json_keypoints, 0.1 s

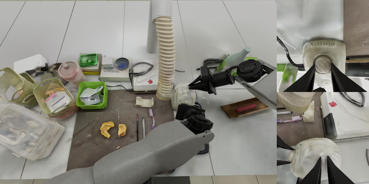R 533 -93 110, 8 71 -70, 100 -9 1, 11. L 442 -66 65, 56 -17 -81, 25 97 -4, 29. Camera 274 157 633, 41 0 -91, -1 -100 0
{"right": {"points": [523.6, -178.8, 193.6, 517.4, -92.1, 109.4, 548.0, -94.9, 109.8]}, "left": {"points": [375.1, -45.5, 162.1, 447.9, -42.4, 63.7, 435.7, -90.2, 65.5]}}

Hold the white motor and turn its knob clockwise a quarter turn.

{"right": {"points": [522.2, -176.6, 187.6, 515.3, -90.8, 102.6, 545.8, -93.6, 102.9]}, "left": {"points": [373.6, -44.4, 160.4, 446.3, -44.3, 62.9, 435.5, -82.8, 62.9]}}
